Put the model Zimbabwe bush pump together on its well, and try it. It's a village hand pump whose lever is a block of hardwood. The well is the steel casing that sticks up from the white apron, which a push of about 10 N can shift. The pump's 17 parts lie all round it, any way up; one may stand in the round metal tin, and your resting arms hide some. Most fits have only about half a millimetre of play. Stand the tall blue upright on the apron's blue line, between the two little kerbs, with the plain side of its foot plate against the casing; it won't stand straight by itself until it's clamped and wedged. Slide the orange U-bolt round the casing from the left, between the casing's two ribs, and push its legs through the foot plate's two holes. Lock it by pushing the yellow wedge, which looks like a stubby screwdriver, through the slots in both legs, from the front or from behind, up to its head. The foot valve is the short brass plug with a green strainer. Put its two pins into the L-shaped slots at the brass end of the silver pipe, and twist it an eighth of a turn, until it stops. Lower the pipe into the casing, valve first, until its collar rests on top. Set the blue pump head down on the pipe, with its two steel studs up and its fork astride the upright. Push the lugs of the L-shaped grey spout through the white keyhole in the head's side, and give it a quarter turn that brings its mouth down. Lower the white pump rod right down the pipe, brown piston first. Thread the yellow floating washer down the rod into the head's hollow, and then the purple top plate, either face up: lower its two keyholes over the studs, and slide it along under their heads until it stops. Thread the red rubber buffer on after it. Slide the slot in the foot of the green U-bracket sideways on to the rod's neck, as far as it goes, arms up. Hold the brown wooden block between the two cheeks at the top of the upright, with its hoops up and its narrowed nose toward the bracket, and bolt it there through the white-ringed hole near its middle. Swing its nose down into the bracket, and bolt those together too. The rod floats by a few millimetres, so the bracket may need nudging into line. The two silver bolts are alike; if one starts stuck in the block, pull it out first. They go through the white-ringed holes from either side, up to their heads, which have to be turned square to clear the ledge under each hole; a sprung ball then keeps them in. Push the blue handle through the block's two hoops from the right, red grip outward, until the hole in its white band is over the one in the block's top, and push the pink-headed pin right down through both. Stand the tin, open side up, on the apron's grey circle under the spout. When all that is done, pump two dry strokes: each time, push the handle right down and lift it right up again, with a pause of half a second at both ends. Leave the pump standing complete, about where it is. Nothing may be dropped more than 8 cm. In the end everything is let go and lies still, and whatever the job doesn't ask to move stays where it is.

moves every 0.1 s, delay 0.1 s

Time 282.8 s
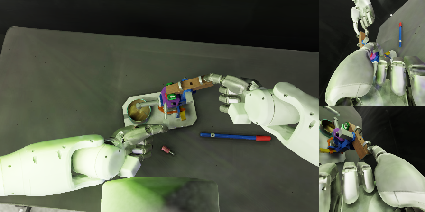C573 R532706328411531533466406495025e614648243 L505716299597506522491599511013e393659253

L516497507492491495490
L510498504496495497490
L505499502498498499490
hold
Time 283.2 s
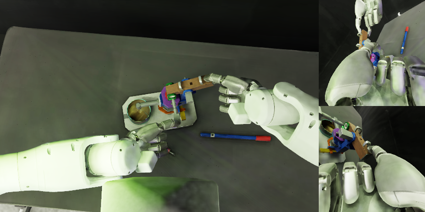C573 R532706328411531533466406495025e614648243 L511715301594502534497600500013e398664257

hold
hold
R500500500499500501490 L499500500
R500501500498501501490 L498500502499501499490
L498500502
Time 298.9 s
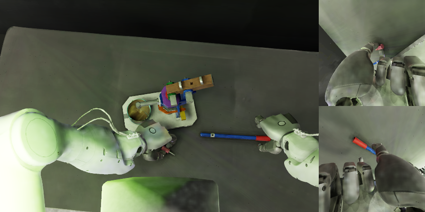C573 R579752300500600500493500400050e606631250 L505761291522597486553500585011e436648276

R500515500500500500484 L500485501
R500519501500500500486 L500487501
R500515500500500500492 L500493501
R500509499
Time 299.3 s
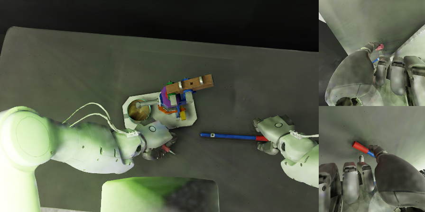C573 R579758300500600500494500400030e605636253 L505755291522597487553500585011e435643275

R500504500
hold
hold
hold
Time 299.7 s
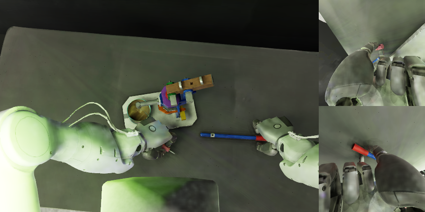C573 R579760300500600500494500400028e605638254 L505755291522597487553500585011e435643275

R500501501
R500502501
R500503500
R500503500
R500502500
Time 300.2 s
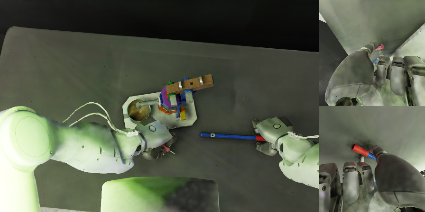C573 R579761300500600500494500400028e605638254 L505755291522597487553500585011e435643275

R500502500500501500500
hold
R500500500
hold
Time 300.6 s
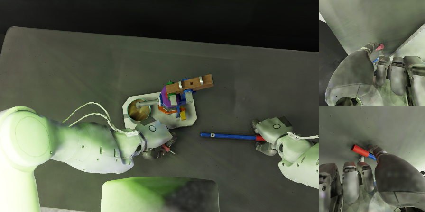C573 R579761300500600500493500400028e604639255 L505755291522597487553500585011e435643275

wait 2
R500500500500500500473
R500500500500500500473
R500500500500500500490
R500500500500500500490
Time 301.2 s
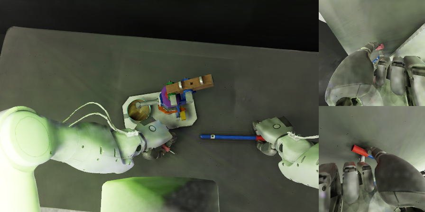C573 R579761300500600500493500400013e605638254 L505755291522597487553500585011e434643275

R500500500500500500490
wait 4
R500493500 L500498499498496498491
R500485500 L500495498496493496491
R498471504500499500490 L500489497493485493491
R496461508500498499490 L500484496489477490491
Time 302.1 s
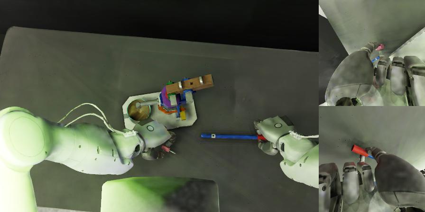C573 R579756300500600500493500400013e605634252 L505753291527595484545502589011e431644275

R494452513501497499490 L498484498487474489491
R492445516501496499490 L498485500487474489491
R491444519500496498490 L497486501486474489491
R491444519500496498490 L495486501484474489491
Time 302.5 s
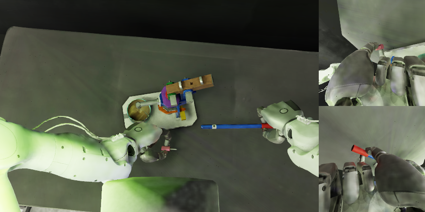C573 R577735306502600500498500400013e605620245 L504746290549585480509518598011e419646271

R492444520501495497490 L493488502483474489491
R492444521501495497490 L493489502483474490491
R492444522500496497490 L492490502483475490491
R493445522500496496490 L491492502482475490491
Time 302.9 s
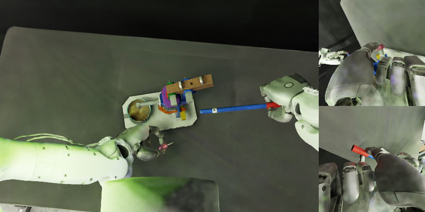C573 R573708316507600499505499400013e600606238 L501740291571569484473548584011e407652265

R494447523501495495490 L491493501481476490491
R494448524501496494490 L492493500481477490491
R496456523501497493490 L493493500480477490491e488506489
R498464522501497493490 L493494500479478490491e490505490
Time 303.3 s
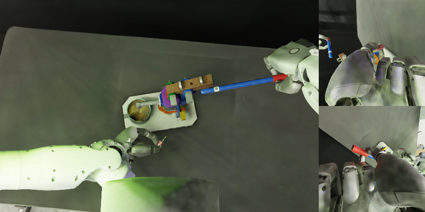C573 R571688325515599501510499401013e594599236 L498738291583556492457572555011e400657259

R500478518501498494490 L495493501479479490491
R502490515501499493490e495502508 L496494499478479489491
R504504511500500494490e500507510 L497494499478480489491
R505516507500502496490 L498493500478480489491
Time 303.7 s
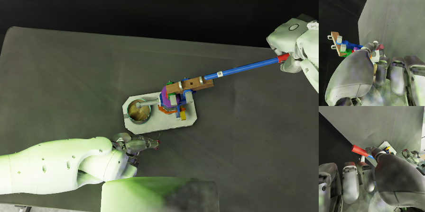C573 R572680332525597502512499401013e589597239 L497734291591541503459590513011e395660255

R504516503500501497490 L500491501477481488491e496502495
R502512501 L501491501477482488491e497500497
R501507501 L504487504478483487491
R501502501 L505487504477483487491
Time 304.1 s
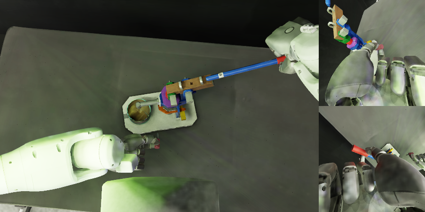C573 R574686334528596502511498401013e589599243 L497730291594529517478592469011e393662252

Re509506500 L505485506476484486491
Re510507499 L506483508476485485491
L507481510477486484491e501498502
L508479512477486484491e502497504
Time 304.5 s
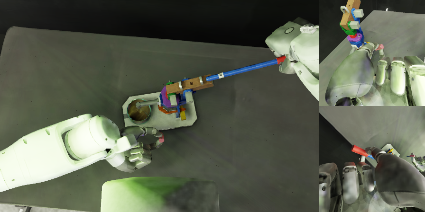C573 R574686334528596502511498401013e591601243 L500722294593518532508575434011e392666250

L508474517478487483491
L507474518478487482491
Re510507499 L506472521478488481491
Re511508499 L505470524478489480491
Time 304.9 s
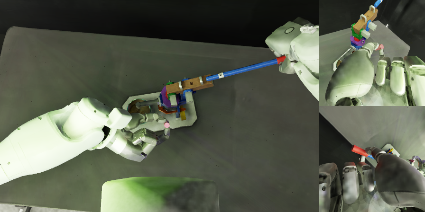C573 R574686334528596502511499401013e591601243 L504711301588508546539541418011e393666251

L504470526480490480491
L503472526482491481491
L503478523486493485491
L502483519490495488491
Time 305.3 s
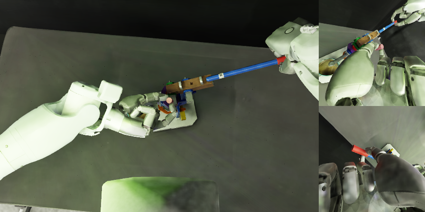C573 R574686334528596502511499401013e593603242 L506698313581499558558502419011e396669253

Re510508500 L501489513493497492491
Re511509500 L501494508496498496491
L501498503
hold
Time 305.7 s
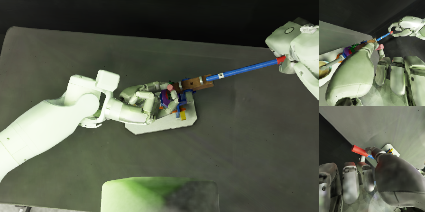C573 R574686334528596502511498401013e596605242 L506693318578497562561488422011e398670254

hold
hold
hold
hold
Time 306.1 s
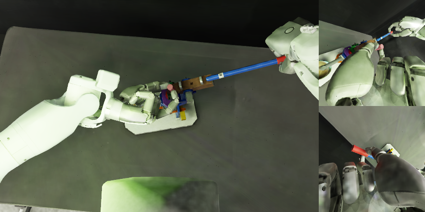C573 R574686334528596502511499401013e596605242 L506693318578497562561487422011e398670254

hold
hold
R498501499501500499490
R497502499
R497501500502500500490
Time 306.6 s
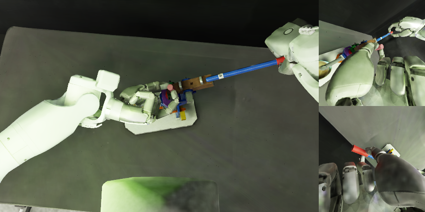C573 R573687334529596502511499401013e597605242 L506693318578497562561488422011e398670254

R497501500503500500490e508507498
R497501500e510508499
R499502499
R498501499
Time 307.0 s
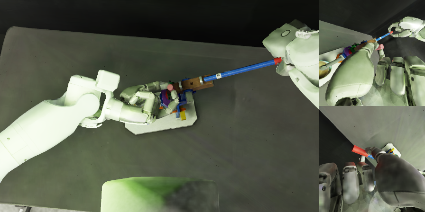C573 R572687334529596505511502401013e598607242 L506693318578497562561488422011e398670254

R497501500
R497501500
R498501499e508508500
R498501499e509510500
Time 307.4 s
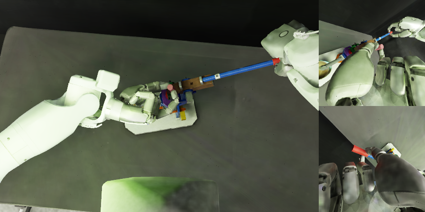C573 R571687334529595505511502401013e599608242 L506693318578497562561488422011e398670254

R498502499
R498501500
R498501500
R497501499
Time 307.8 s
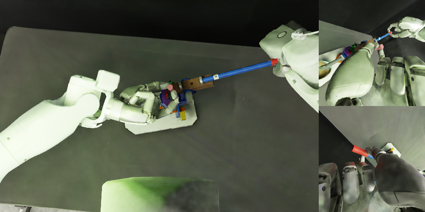C573 R571688333529595505511502401013e601610242 L506693318578497562561488422011e398670254

R497501499e506507500
R497501500e507509500
R497501499
R497501499
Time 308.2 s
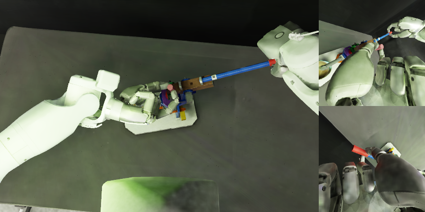C573 R570688333529595505511502401013e602612242 L506693318578497562561488422011e398670254

R497501499
R496501499
R496501499
R497501499e504506501
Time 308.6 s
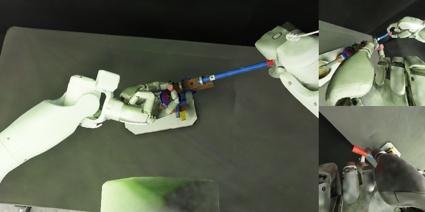C573 R568689333529595505511502401013e602612243 L506693318578497562561488422011e398670254

R497501500e505507501
R498502500
R498501499
R497501499
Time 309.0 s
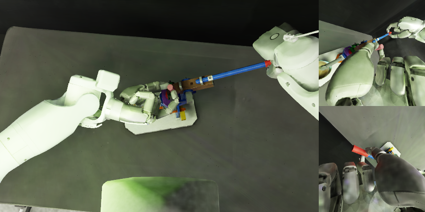C573 R567689333529595505511502401013e603613243 L506693318578497562561488422011e398670254

R496501499
R496501499
R496501499
R497501499
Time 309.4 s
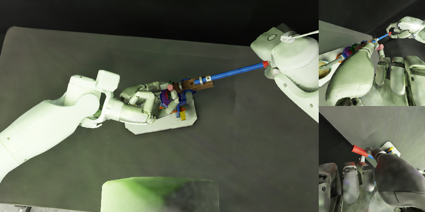C573 R566689333529595505511502401013e602614244 L506693318578497562561488422011e398670254

R497501500e504505500
R497501500e503506501
R498501499
R497501499
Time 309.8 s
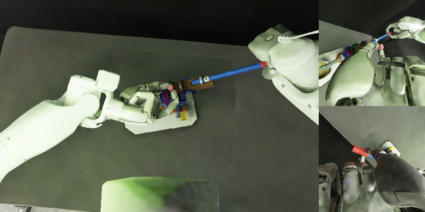C573 R565690333529596505511502401013e603615244 L506693318578497562561488422011e398670254

R496501499
R497501499
R497501499
R497501499
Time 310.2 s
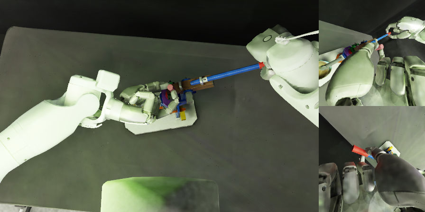C573 R564690332529595505511502401013e603615244 L506693318578497562561488422011e398670254

R496501500
R496501500
R496501499
R497501499
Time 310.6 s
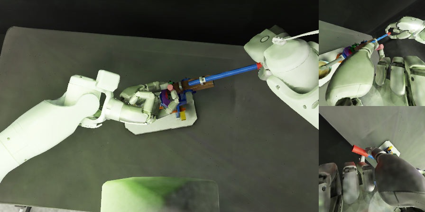C573 R562690332529595505511502401013e602615245 L506693318578497562561488422011e398670254

R497501499
R497501499
R496501499
R496501500
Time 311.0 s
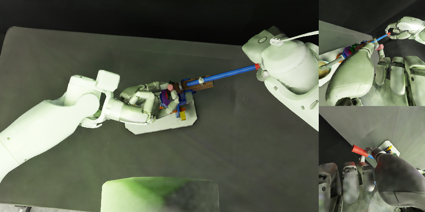C573 R561691332529595505511502401013e602615245 L506693318578497562561488422011e398670254

R496501500
R497501499
R497501499
R497501500
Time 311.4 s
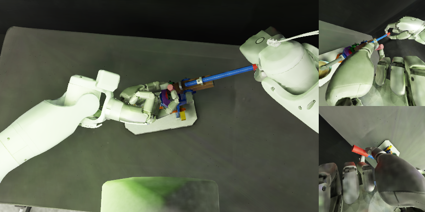C573 R560691332529595505511502401013e601615246 L506693318578497562561488422011e398670254

R496501500
R496501499
R497501499
R497501499
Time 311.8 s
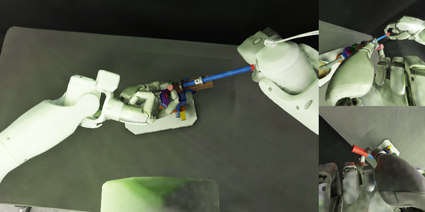C573 R559692332529595505511502401013e601615247 L506693318578497562561488422011e398670254

R497501499
R497501500
R497501500
R498501499
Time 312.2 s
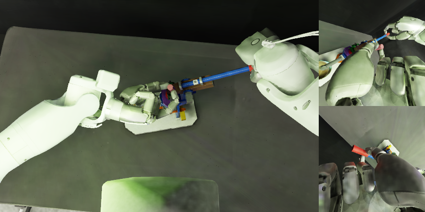C573 R558692332529595505511502401013e600615247 L506693318578497562561488422011e398670254

R498500499
R497500500
R497501500
R497501499
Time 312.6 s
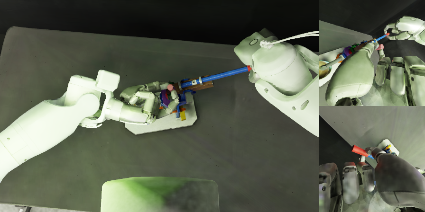C573 R557692332529595505511502401013e600615247 L506693318578497562561488422011e398670254

R496501499
R496501499
R496501499
R496501499
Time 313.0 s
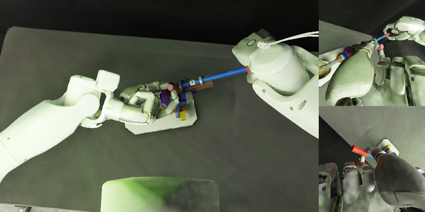C573 R556693331529595505511502401013e600615248 L506693318578497562561488422011e398670254

R497501499
hold
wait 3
L506500504
R499501500 L512500509498500500491
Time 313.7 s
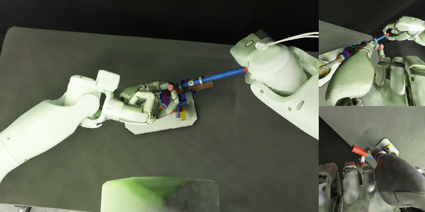C573 R555693331529595505511502401013e599615248 L507693319578497562561488422011e399670255

L517500513497501500491
L519501514497501500491
L516500511
L512500508498500500491
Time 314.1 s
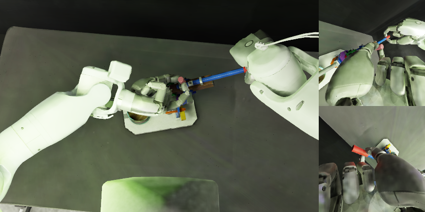C573 R555693331529596505511502401013e599615248 L514694324579499562561485422011e405671260

L506500504e507506503
Le502505499
hold
hold
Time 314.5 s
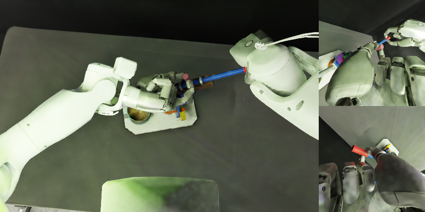C573 R555693331529596505511502401013e599615248 L516694325578500562561484423011e408673261

hold
L501502500
L501503500
L501503500
L501503500
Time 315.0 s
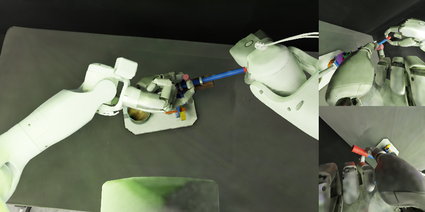C573 R555693331529596505511502401013e599615248 L516695325579501562561484423011e408673261

hold
L500501500
L501502500
L501503500
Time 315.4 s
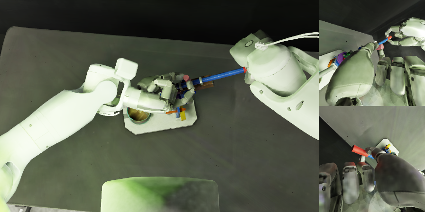C573 R555693331529596505511502401013e599615248 L516696325579501562561484423011e408673261

L501503500
L501503500
L501503500
L501504501
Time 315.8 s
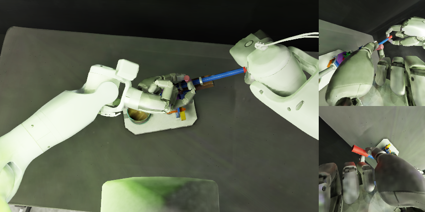C573 R555693331529596505511502401013e599615248 L517697325579500562561484423011e409674261

L501504501e502507498
L501502500e501507497
L501503500
L501503500
